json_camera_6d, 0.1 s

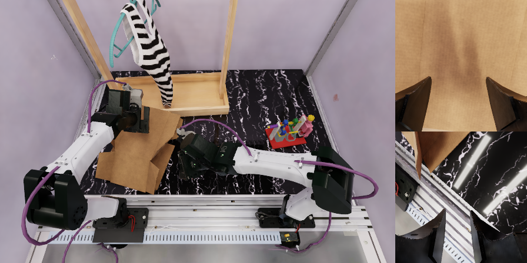R -51 157 760, -58 23 78, 75 -23 62, 33. L -241 -22 851, 10 -14 98, 99 11 -8, 77. Camera 853, -2 -51 -86
{"right": {"position": [-0.051, 0.157, 0.760], "rotation": [-0.326, -0.945, 0.037, 0.746, -0.233, 0.624], "gripper": 0.033}, "left": {"position": [-0.241, -0.022, 0.851], "rotation": [0.100, -0.983, -0.154, 0.990, 0.114, -0.084], "gripper": 0.077}}

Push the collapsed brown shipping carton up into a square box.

{"right": {"position": [-0.098, 0.164, 0.763], "rotation": [-0.133, -0.991, 0.000, 0.732, -0.098, 0.674], "gripper": 0.032}, "left": {"position": [-0.241, -0.021, 0.851], "rotation": [0.095, -0.984, -0.152, 0.991, 0.108, -0.084], "gripper": 0.078}}
